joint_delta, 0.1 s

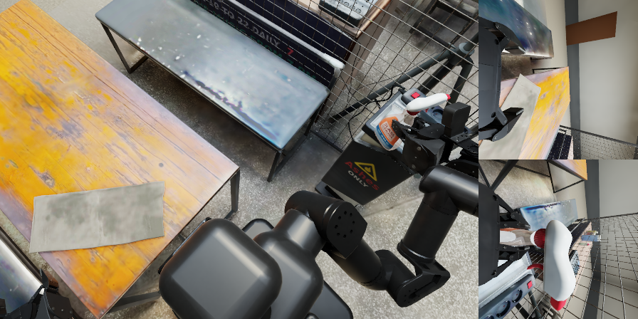R joints -128 -178 67 -127 -30 59 69, -48 -649 185, 77 -41 -50, -47 -88 1, 35. L joints 1 9 26 -147 -7 72 -48, 462 332 148, 94 -24 -25, -25 -97 0, 105. Camera 47 -25 954, 23 -28 -93, -77 -64 0

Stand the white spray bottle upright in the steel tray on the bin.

R498520503533531489525465
